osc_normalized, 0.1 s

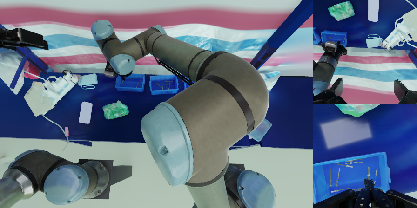R 493 200 63, 0 0 -100, 21 98 0, 1. L 369 364 433, 49 0 -87, -2 100 -2, 88. Camera 74 -5 768, 36 4 -93, 3 -100 -3

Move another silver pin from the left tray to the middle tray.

[-0.001, -0.002, 0.011, 0.000, 0.000, 0.000, 0.99, 0.000, 0.000, 0.000, 0.000, 0.000, 0.000, -1.00]
